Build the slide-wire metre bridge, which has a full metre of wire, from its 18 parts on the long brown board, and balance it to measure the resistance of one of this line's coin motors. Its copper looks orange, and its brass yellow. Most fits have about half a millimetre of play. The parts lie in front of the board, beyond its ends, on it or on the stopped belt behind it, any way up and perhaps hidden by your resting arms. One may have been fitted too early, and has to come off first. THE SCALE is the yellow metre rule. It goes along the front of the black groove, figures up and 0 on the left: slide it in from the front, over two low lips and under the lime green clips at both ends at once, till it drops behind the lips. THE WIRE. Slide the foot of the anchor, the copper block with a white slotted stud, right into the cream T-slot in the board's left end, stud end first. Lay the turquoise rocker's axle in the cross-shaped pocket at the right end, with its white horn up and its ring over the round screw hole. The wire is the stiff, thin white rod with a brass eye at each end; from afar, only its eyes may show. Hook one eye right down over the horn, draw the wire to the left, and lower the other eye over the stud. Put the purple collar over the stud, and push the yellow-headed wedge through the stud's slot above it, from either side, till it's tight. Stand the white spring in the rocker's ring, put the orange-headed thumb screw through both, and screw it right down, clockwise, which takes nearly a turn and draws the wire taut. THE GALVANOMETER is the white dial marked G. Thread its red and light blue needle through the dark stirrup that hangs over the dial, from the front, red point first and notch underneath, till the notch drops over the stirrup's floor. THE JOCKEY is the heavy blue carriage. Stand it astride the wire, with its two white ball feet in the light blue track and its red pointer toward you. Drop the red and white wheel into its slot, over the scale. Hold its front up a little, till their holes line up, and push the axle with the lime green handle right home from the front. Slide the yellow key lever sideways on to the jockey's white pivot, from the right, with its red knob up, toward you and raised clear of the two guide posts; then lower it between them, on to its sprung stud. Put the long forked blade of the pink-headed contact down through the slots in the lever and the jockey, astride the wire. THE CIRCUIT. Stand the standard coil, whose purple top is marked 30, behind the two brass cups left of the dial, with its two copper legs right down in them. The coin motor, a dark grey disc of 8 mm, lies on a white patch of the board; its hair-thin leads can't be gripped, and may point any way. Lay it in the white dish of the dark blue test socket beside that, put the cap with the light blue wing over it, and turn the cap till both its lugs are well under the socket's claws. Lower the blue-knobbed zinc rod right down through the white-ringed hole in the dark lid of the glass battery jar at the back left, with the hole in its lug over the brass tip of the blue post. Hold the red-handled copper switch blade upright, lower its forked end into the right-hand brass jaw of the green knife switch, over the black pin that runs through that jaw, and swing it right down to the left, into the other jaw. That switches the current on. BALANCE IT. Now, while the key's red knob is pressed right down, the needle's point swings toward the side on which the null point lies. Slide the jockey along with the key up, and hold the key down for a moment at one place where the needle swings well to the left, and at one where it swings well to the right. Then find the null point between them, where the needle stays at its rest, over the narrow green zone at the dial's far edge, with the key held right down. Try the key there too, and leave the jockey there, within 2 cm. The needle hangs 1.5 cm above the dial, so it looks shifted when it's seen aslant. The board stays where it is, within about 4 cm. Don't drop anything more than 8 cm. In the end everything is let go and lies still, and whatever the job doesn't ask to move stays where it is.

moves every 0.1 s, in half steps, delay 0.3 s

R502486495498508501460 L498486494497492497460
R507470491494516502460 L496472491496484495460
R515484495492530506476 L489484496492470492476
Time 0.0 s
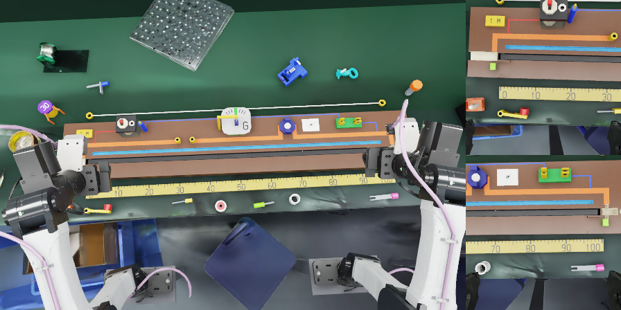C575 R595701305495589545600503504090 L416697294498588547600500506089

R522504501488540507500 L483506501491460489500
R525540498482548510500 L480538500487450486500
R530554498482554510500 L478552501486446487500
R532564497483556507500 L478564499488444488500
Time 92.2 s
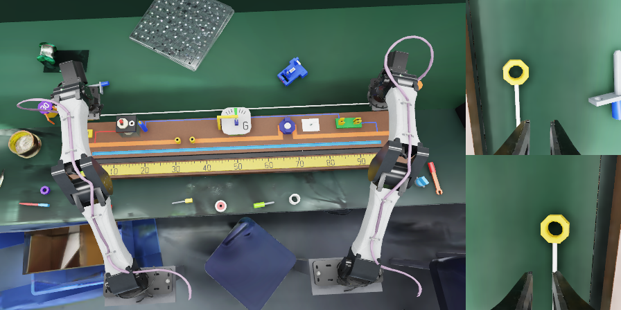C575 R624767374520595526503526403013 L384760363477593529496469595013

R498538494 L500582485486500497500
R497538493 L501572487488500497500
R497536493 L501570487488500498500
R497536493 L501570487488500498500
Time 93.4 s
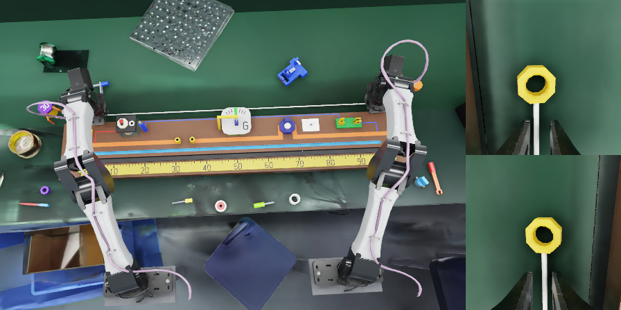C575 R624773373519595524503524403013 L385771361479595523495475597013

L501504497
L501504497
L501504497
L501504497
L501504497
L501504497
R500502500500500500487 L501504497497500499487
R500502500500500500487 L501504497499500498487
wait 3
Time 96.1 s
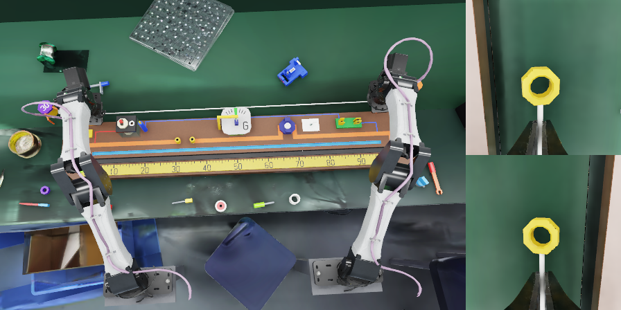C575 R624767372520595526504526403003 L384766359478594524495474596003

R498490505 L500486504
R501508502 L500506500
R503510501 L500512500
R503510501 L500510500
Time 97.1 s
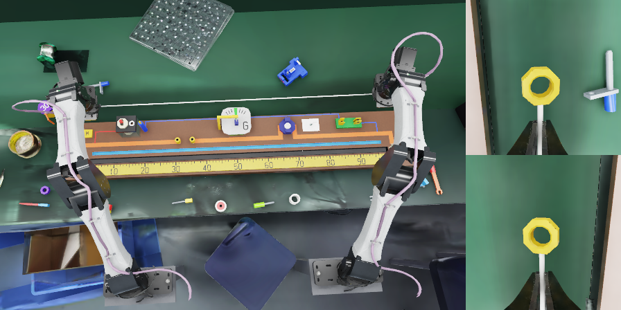C575 R624757374519593533503533406003 L384755361478592531495467594003

R500514500 L499510498
R505476496507500501498 L500470500506500499498
R510434493514502503498 L503432501515502500498
R509400470518502501498 L505400481518502501498
R508362453522500499498 L506368465522502501498
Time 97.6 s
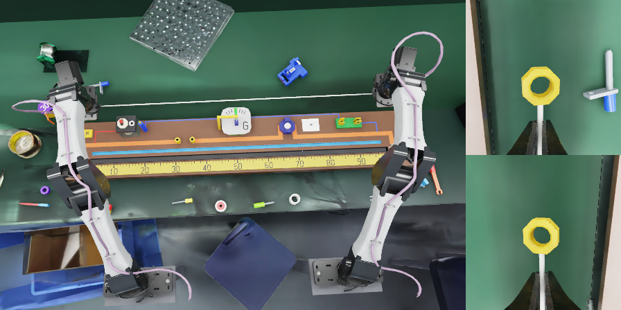C575 R624756374519592533504533406003 L384755361478592531495467594003

R507356436517502499498 L506366449518502501498
R504372433513500499498 L505384441513502501498
R501414436504500498498 L504424444
R503450420493500499498 L505458430493502499498
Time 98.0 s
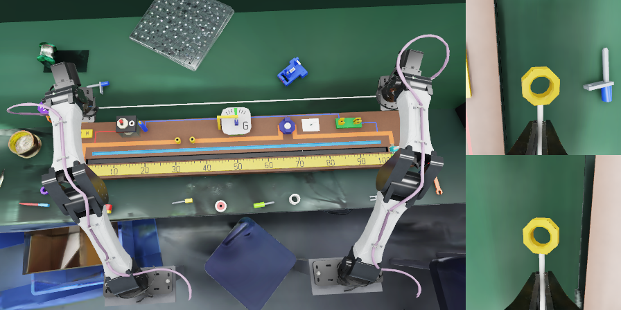C575 R625749369518592535503535406003 L385747356477591533496465593003

R503464407486502497498 L503472422487502499498
R504466418486502497498 L503474431487502499498
R505472411484500498498 L503482422487502499498
R505482406482500499498 L504490418484502498498
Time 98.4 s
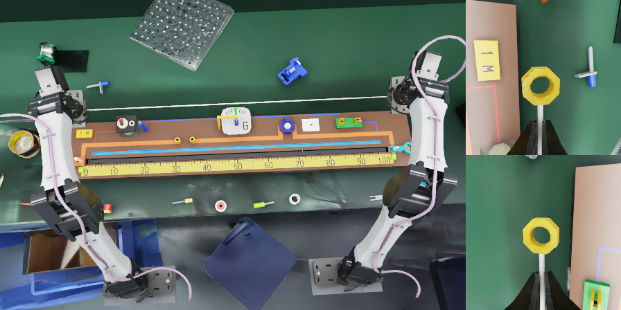C575 R625738361518591538503538408003 L385735348477590536495462592003

R504492413484500498498 L503496427485502500498
R506506417488502498498 L501512432491502499498
R505518421 L499526433
R505516435 L500522444
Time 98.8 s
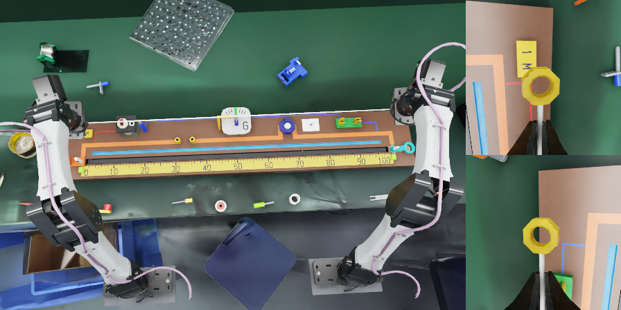C575 R626737350519594530503530405003 L386735337478593528495470595003

R505518441 L500522454506502499498
R505520450509502501498 L499524463512502502498
R504520448508502499498 L499526461509502501498
R504520463509502501498 L501520478510502502498
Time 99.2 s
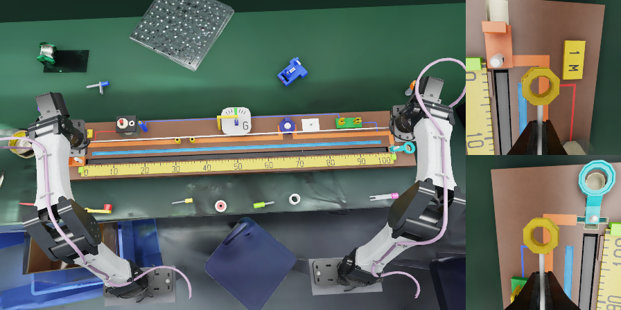C575 R626743339519595523504523403003 L387741325479595521495477597003

R502518480511502500498 L500512496512502503498
R503518488509502501498 L503508501511502504498
R502514488507502501498 L501504502510502502498
R501508491507502501498 L501498502508502503498
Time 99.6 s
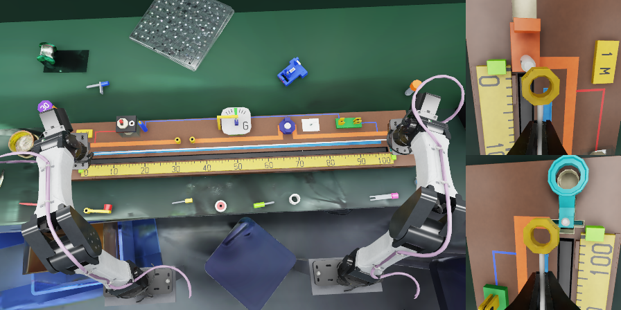C575 R627750331519595523504523403003 L387748318478595521495477597003

R502508488507502501498 L501498502508502503498
R501508487 L502496499506502504498
R501506487 L501496497505502502498
R502504488 L501496497
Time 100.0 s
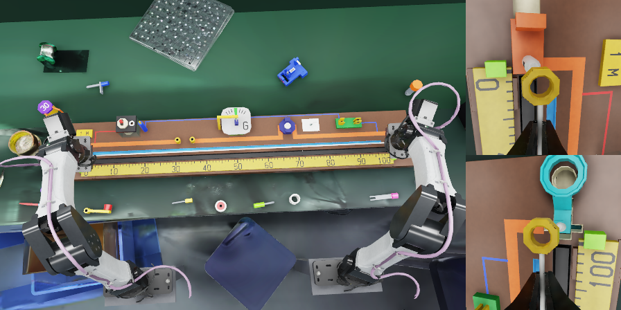C575 R627754331518595525503525403003 L387751318478595523495476597003

R502502488 L501494497
R502500488 L501494497
R502500490 L501494497
R501498491 L503492497
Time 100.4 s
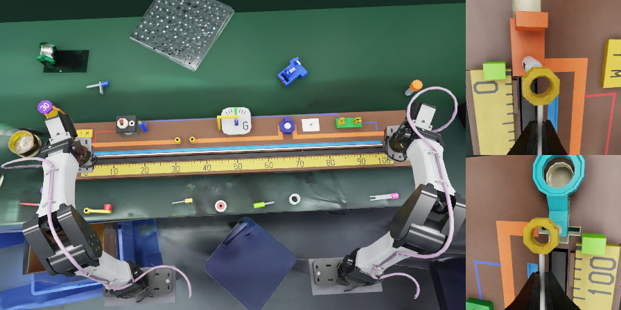C575 R627757330518595526503526403003 L387753318477594524496475597003

R501496491 L503492497
R501494491 L503490497
R500494489 L503490497
R500494489 L503490497
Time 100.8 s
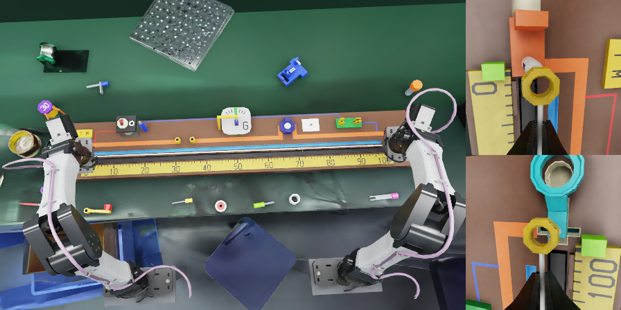C575 R627758330518595527503527404003 L387753318477594524496474596003

R500494489 L502490495
R501490493 L503490497
R500488496 L502492499
R498492496 L500496500
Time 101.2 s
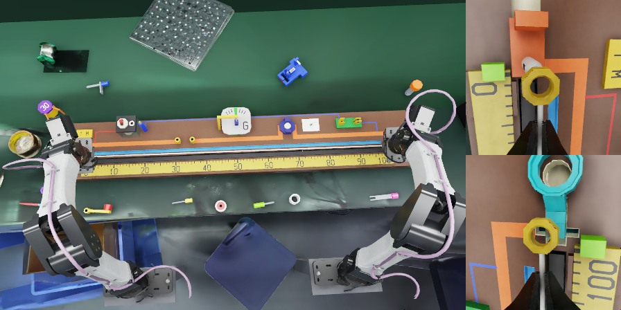C575 R627759330517595527503527404003 L387753318477594525496474596003

R498498496
R500500496
R500502496
R500502496
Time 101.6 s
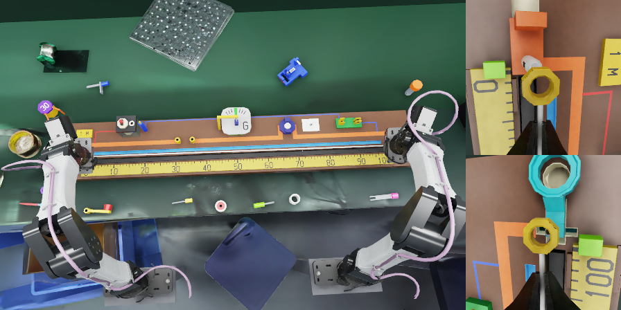C575 R627758329517594528503528404003 L388752317477594526496472596003

R500502496
R500502496
R500502496
hold
R499510498498500501498 L500502500501500502498
R498518501499500503498
R496524502 L496502500
R493528503 L492498501502498504498
R492528506500500504498 L493498503
R492528508 L493498505
R493530509 L493500505504498505498
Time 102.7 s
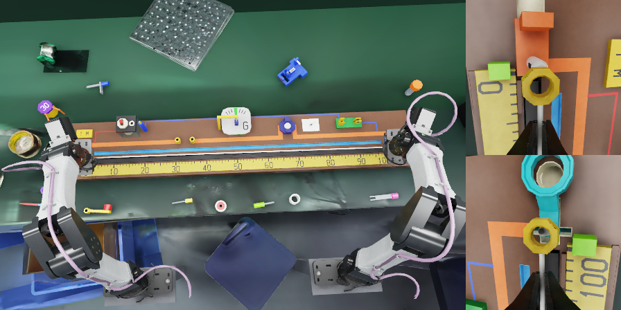C575 R627759328517595527503527404003 L387753316477594525496473596003

R493532509501500506498 L493500505
R488532507 L489500505
R485532506 L485500505
R485530506 L486498504
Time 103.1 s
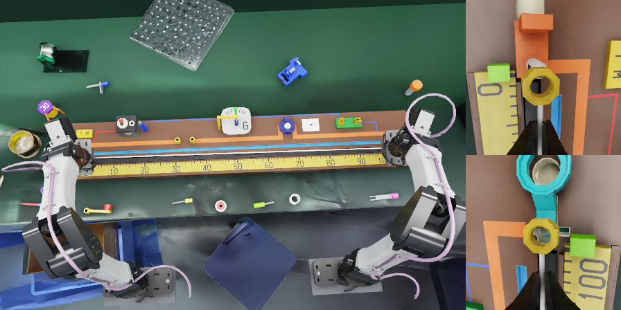C575 R627760328517595528502528404003 L387753316477594525496473596003

R487528506 L488498503
R487528506 L490500502
R489526505 L491500504
R489526505 L491500504
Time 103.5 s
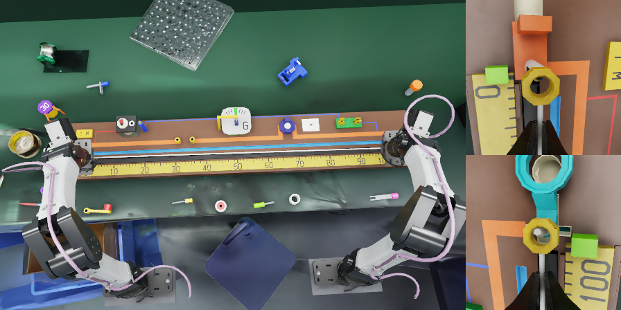C575 R626761328517594528502528404003 L387753317477594526496472596003

R491524504 L491500504
R492516501 L493500503
R495508498 L495500504
R497504497 L496500506
